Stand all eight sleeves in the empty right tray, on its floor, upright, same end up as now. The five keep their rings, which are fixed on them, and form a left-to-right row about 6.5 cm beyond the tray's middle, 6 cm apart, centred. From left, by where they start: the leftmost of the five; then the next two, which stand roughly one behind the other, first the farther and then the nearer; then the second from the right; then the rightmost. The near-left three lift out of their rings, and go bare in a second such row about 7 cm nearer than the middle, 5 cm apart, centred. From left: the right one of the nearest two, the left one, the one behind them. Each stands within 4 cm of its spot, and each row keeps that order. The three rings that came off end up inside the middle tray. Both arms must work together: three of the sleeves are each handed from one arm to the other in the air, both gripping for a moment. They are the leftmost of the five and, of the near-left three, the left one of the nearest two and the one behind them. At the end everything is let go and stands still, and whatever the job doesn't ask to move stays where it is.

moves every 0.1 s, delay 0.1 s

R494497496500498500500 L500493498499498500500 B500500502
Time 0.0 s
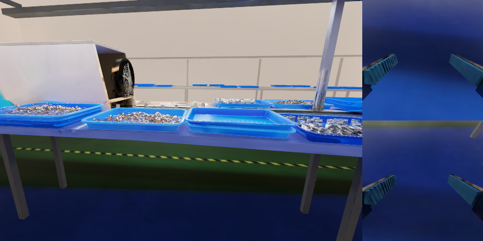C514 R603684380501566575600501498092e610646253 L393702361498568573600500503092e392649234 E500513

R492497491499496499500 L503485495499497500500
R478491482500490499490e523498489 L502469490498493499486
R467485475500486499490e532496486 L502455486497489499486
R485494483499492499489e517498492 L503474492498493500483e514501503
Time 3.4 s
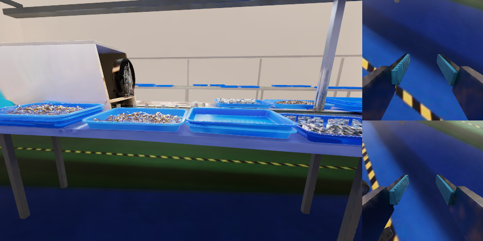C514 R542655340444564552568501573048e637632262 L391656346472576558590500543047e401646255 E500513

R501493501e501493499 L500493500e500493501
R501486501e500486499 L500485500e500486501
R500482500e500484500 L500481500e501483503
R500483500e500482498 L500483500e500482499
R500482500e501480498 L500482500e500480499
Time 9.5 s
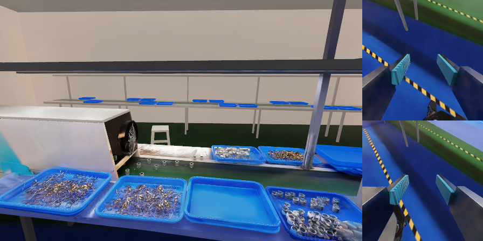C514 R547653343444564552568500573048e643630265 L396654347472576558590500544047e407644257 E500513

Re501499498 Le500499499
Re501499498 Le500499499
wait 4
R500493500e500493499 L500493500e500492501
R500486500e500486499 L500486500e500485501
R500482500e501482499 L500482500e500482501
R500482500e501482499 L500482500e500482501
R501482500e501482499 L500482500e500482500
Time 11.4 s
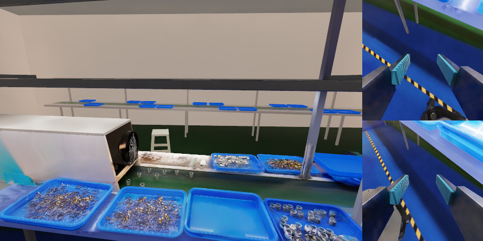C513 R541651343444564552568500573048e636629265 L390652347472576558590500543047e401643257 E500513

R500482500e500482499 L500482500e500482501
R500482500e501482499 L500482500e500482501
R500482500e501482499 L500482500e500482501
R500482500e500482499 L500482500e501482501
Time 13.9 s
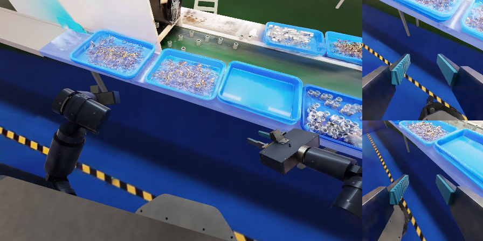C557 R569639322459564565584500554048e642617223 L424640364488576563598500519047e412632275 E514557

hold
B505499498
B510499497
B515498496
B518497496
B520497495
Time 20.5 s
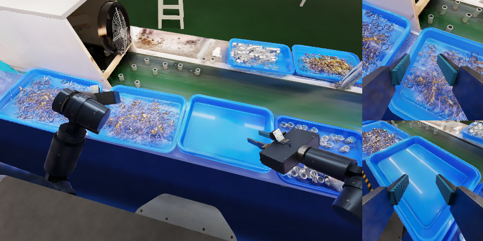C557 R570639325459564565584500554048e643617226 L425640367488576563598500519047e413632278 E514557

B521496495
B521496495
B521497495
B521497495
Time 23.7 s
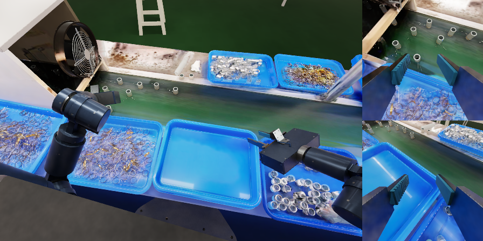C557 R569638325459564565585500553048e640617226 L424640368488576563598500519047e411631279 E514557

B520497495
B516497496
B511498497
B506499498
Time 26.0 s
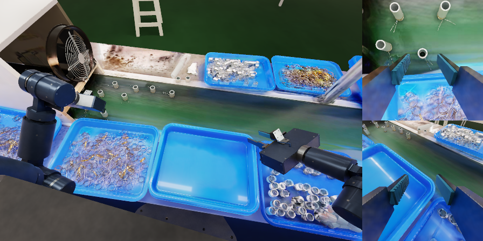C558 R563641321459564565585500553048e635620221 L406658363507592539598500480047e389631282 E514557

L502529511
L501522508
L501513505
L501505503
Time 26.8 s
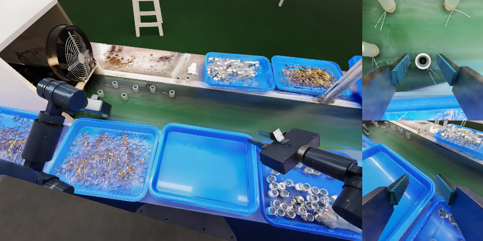C558 R563641321459564565585500553048e635620221 L407668367507592539598500480047e389632279 E514557

L500500500500499499471
L500499500500500500489
L500499500500500500494
L500500500500500499494
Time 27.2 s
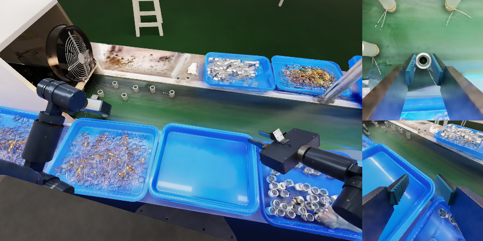C558 R563641321459564565585500553048e635620221 L407668367507592539598500481025e389632279 E514557

L500500500500500500494
L500499500500500500504
L500499500
L499492500
L500484499
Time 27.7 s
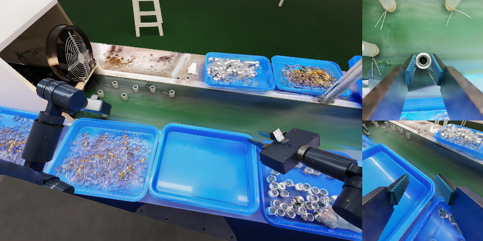C558 R563641321459564565585500553048e635620221 L407668366508592538598500481025e389632280 E514557

L501470495
L501459492
L515469486500507500500
L529482481500514500500
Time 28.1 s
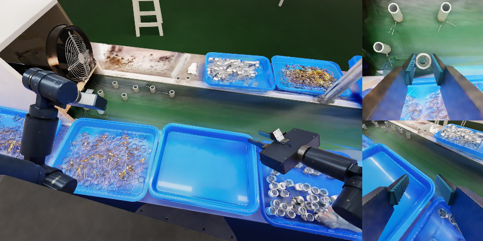C558 R563641321459564565585500553048e635620221 L410654363509592539597500477025e391631284 E514557

L542492474500519500500
L551498470500523500500
L554500469500524500500
L554499468500524500500
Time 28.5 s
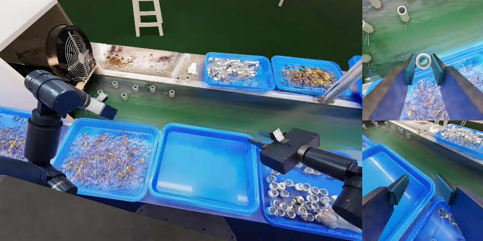C558 R563641321459564565585500553048e635620221 L430652351521592534584501446025e395631284 E514557

L553498467500524500500
L553498467500524500500
L551499465500524500500
L550499464499524500500
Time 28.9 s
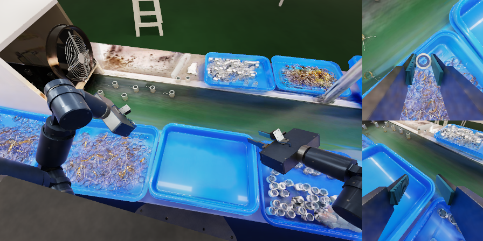C558 R563641321459564565585500553048e635620221 L454651336531592524559501420025e401632283 E514557

L549499462499524500500
L548499461500524500500
L548498459500525499500
L546498459500524499500
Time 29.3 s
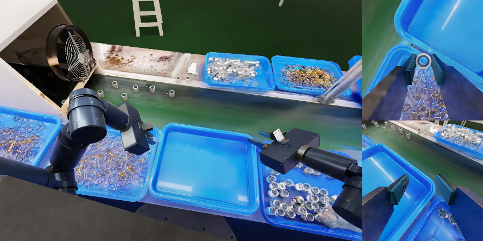C558 R563641321459564565585500553048e635620221 L474652318537592509526500403025e409631284 E514557

L545498458500524500500
L545498457500524500500
L543499458500523500500
L540498460500522500500
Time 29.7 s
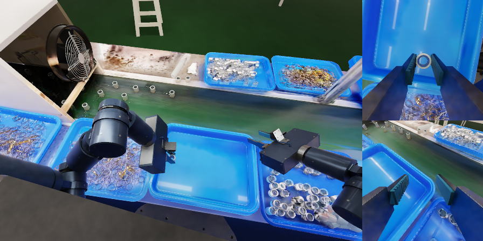C558 R563641321459564565585500553048e635620221 L494652300538592495490499401025e420629284 E514557

L532501468500517500500
L526505475500514500500e521497487
L514517487500508499500e507504481
L505529495
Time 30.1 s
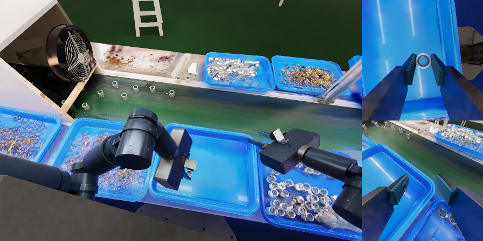C558 R563641321459564565585500553048e635620221 L507654289538591487468500405025e427628282 E514557

L501524498
L500514499
L499507500e503502487
Le506501488
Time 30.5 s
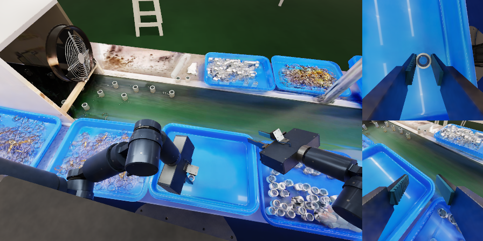C558 R563641321459564565585500553048e634620221 L505663289537592488468500405025e424630278 E514557

hold
hold
hold
L500499500500500500514
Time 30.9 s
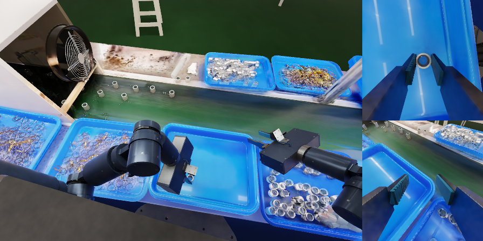C558 R563641321459564565585500553048e634620221 L506663289537592488468500405025e425631276 E514557

L500499500500500500513
hold
hold
hold
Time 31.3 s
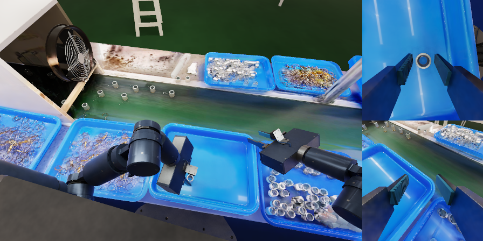C558 R563641321459564565585500553048e634620221 L506662289537592488468500405038e425630277 E514557

hold
L498491501
L495483501
L494479503
L493477504500498500500e513494499
L487486515500488500500e504500494
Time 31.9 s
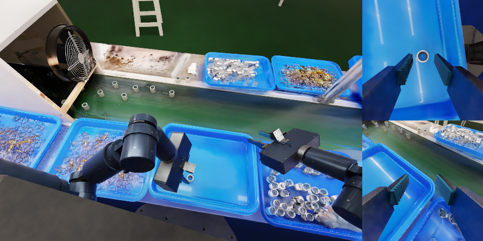C558 R563641321459564565585500553048e634620221 L503654290537592488469500405038e427630277 E514557

L482496525500480500500
L474500535500472501500
L469500541500466500500
L468500542500466500500
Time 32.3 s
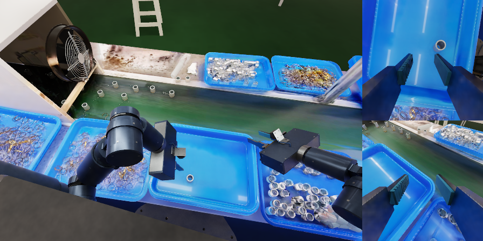C558 R563641321459564565585500553048e634620221 L493652304540592504511500401038e425631274 E514557

L467500542500466500500
L466500541500465500500
L465500541500465501500
L464499539500465500500
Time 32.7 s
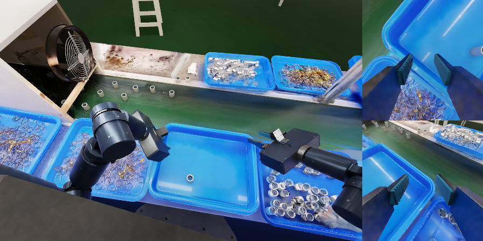C558 R563641321459564565585500553048e634620221 L478653323531592524561500420038e423632271 E514557

L462499537500465500500
L460499534500465500500
L458499531500465500500
L455499529500464501500
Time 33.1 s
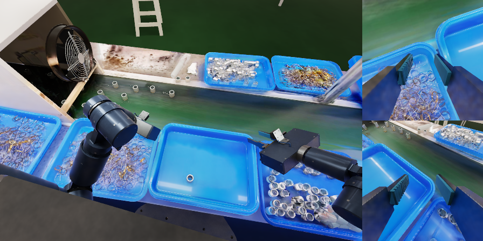C558 R563641321459564565585500553048e634620221 L460653338514592536593499464037e425632271 E514557

L455499527500465501500
L452499524500465500505e498496513
L452498522501465500505e497496516
L450498522501466501500
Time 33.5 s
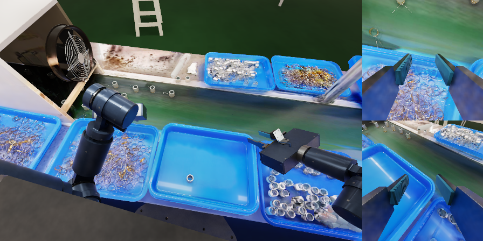C558 R563641321459564565585500553048e634620221 L440653349494592538598499519042e427629275 E514557

L451499521500466500500
L454499519500467500500
L455498519500468500500
L464502517500477500505
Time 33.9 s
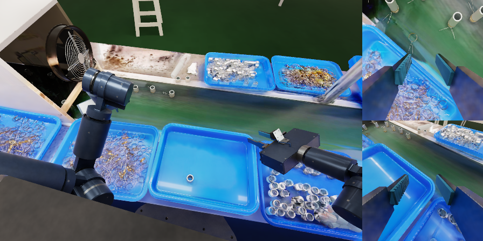C558 R563641321459564565585500553048e634620221 L418653357475592529576500565042e427626282 E514557

L472506515500485500505
L483508510500492500500e488500509
L492508507e488502504
L496504503
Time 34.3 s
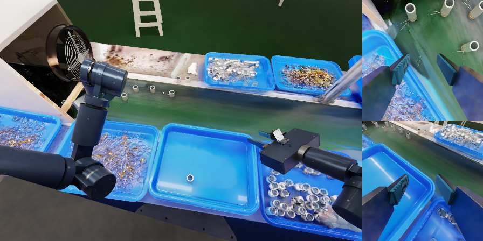C558 R563641321459564565585500553048e634620221 L411656362471592526566500575047e425625287 E514557

hold
hold
hold
L498506501
L496511502
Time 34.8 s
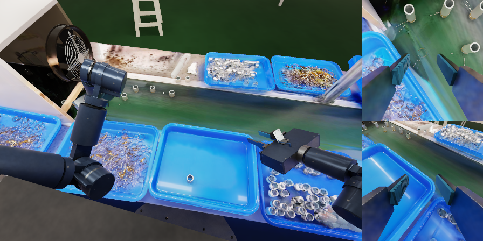C558 R563641321459564565585500553048e634620221 L410657363471592526566499575047e423625287 E514557

L493519504
L491527506
L492525505
L494520504
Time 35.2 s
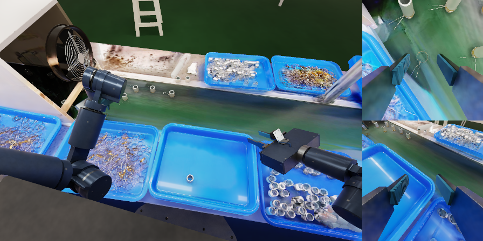C558 R563641321459564565585500553048e634620221 L407667365471592526566499575047e420627285 E514557

L496514503
L497509503
L498504501
hold
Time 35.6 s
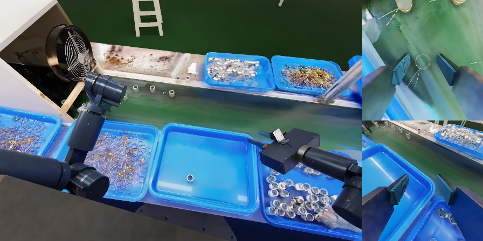C558 R563641321459564565585500553048e634620221 L405671366471592526566500575047e418628284 E514557

hold
hold
hold
L500499500500500500473
L500499500500500500473
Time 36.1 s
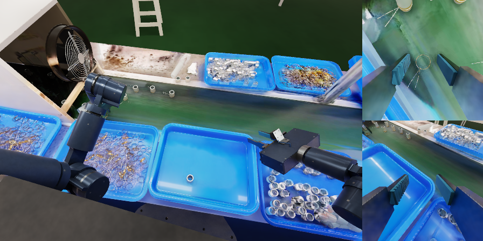C558 R563641321459564565585500553048e634620221 L405671366471592526566500575030e418628284 E514557

L501500500500500500491
L501500500500500500493
L500499500500500500493
L500499500500500500493
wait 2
L500493500
L500486500
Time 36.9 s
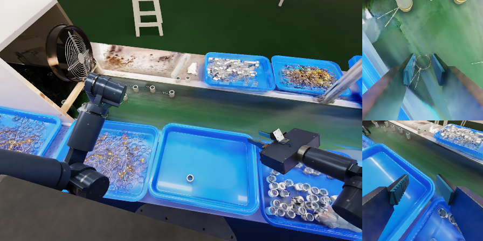C558 R563641321459564565585500553048e634620221 L405671366471592525566500575028e419628285 E514557

L502473498
L505462496
L511467486501500501490
L517474477
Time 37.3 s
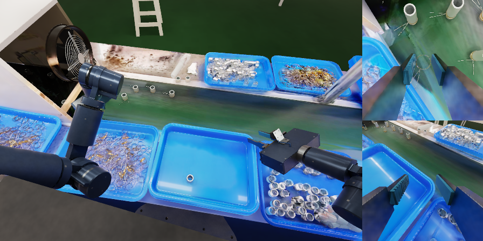C558 R563641321459564565585500553048e634620221 L407657364470592527566500575028e422627285 E514557

L525488464502500502490
L531499453503500503490
L530503451502500503490
L527504454501500503490
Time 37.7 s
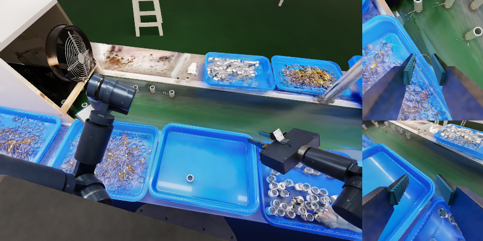C558 R563641321459564565585500553048e634620221 L419655346467589530566499575028e428629274 E514557

L523504463e502506471
L517505472501500502490e497505478
L510514484
L503523494
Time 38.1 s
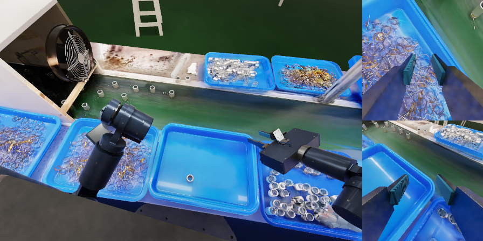C558 R563641321459564565585500553048e634620221 L428658333465588532566500575028e429631262 E514557

L501519498
L500512499
L500505499e491503502
Le493502505
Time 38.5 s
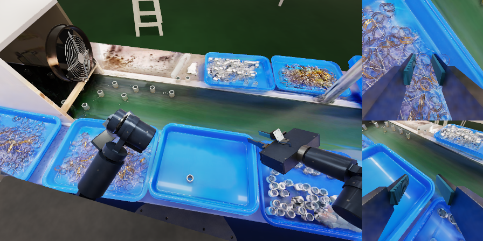C558 R563641321459564565585500553048e634620221 L427664333465588531566500575028e427632258 E514557

hold
hold
hold
L500500500500500500514
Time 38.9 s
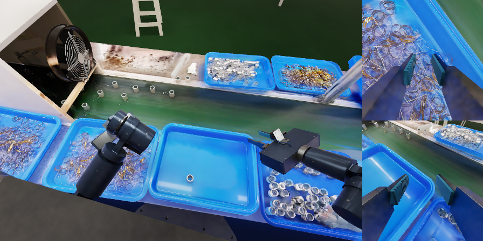C558 R563641321459564565585500553048e634620221 L427664332464588531566500575028e426633259 E514557

L500500500500500500510
hold
hold
hold
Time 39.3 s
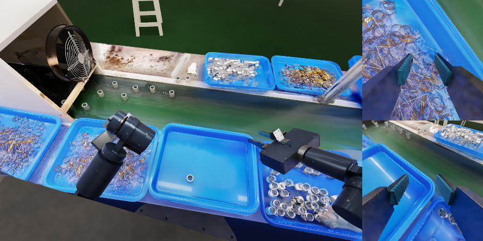C558 R563641321459564565585500553048e634620221 L427664332464588531566500575038e426632260 E514557

hold
L502492499
L503484497
L503476497
L503472498
L493482510501497501500
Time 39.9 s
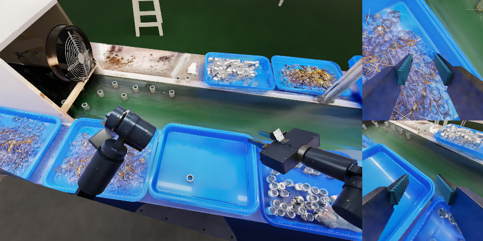C558 R563641321459564565585500553048e634620221 L428655331464588531566501575038e428631263 E514557

L483492521503494502500
L472496534504491504500
L464499544504489505500
L460498549504488506505
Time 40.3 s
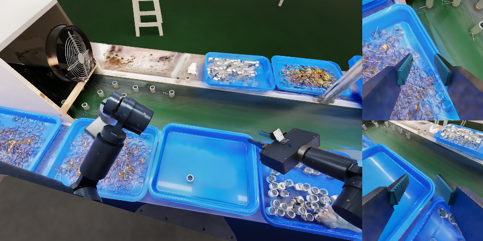C558 R563641321459564565585500553048e634620221 L417653345456585530556500583038e427629274 E514557

L460498549504488506505
L462498546504489506500
L464497543503489506500
L470502533502492504500
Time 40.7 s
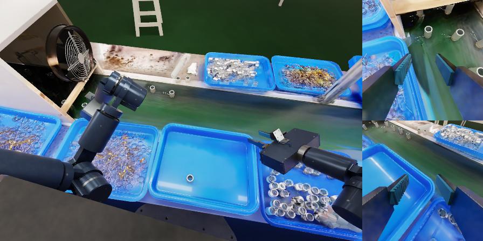C558 R563641321459564565585500553048e634620221 L401653365443578525540500592042e423626287 E514557

L476507523501496502500
L484508512
L491507505
L497504502
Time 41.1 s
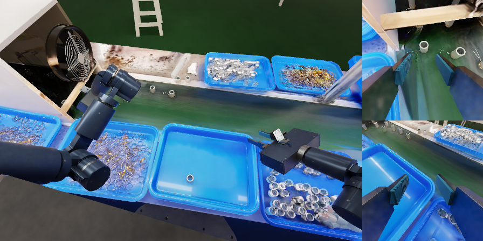C558 R563641321459564565585500553048e634620221 L393656371441577524537500593042e419624293 E514557

hold
hold
hold
L493506502
L487513505500499501500
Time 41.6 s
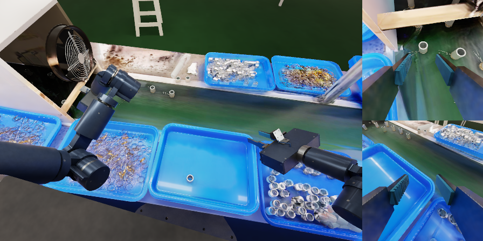C558 R563641321459564565585500553048e634620221 L392657372441577524537499593042e417624294 E514557

L482518508
L477523509
L482517506
L490510504
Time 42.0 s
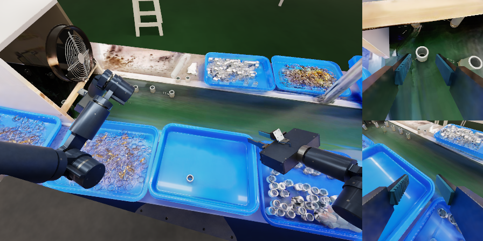C558 R563641321459564565585500553048e634620221 L384666375440577523536500593042e413625294 E514557

L496505502
hold
hold
hold
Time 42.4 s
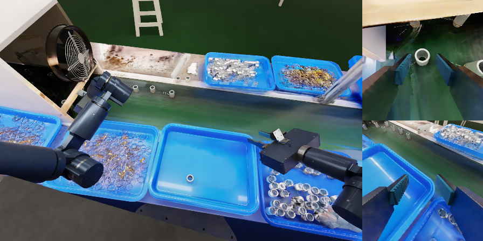C558 R563641321459564565585500553048e635619221 L383667376440576523536500593042e412625294 E514557

L499500499
L498502499
Re509492502 L499501499500500500476
Re509492502 L500500500500500500476
L500500500500500500493
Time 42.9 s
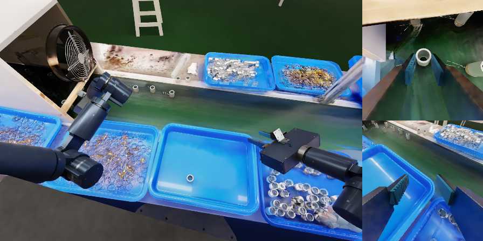C558 R563641321460564565585500553048e636618222 L383668376440576523536500593024e412625293 E514557

L500499500501500500495
L500499500500500500495
L500500499500500500495
L500499500501500500505
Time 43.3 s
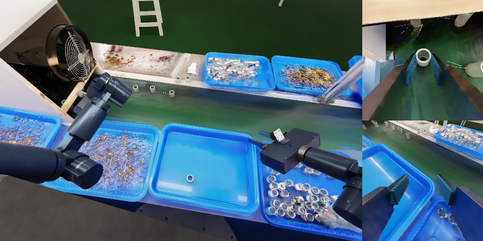C558 R563641322460564565585500553048e636618222 L383668376440576523536500593024e412625293 E514557

hold
L500493500
L501486499
Re513488504 L512475495
